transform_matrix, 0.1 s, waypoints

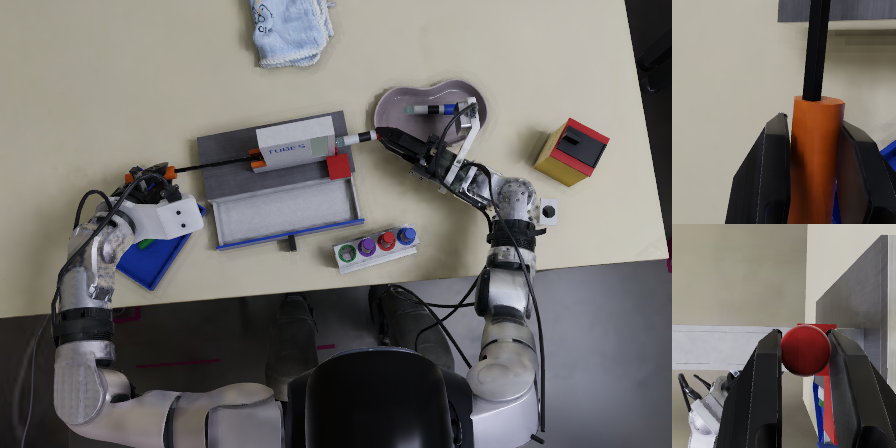R 367 -53 84, 54 84 -2, 1 -3 -100, 16. L 333 266 75, 69 -31 -66, -71 -8 -70, 18. Camera 114 31 921, 15 -1 -99, -7 -100 0
right matrix: 0.839 0.012 0.544 0.367 -0.543 -0.032 0.839 -0.053 0.027 -0.999 -0.020 0.084; gripper: 0.016
left matrix: -0.168 -0.705 0.689 0.333 -0.948 -0.076 -0.308 0.266 0.269 -0.705 -0.656 0.075; gripper: 0.018

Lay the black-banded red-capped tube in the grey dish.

right matrix: 0.839 0.004 0.543 0.368 -0.543 -0.037 0.839 -0.061 0.024 -0.999 -0.029 0.081; gripper: 0.000
left matrix: -0.158 -0.706 0.691 0.333 -0.948 -0.088 -0.306 0.266 0.276 -0.703 -0.655 0.075; gripper: 0.000
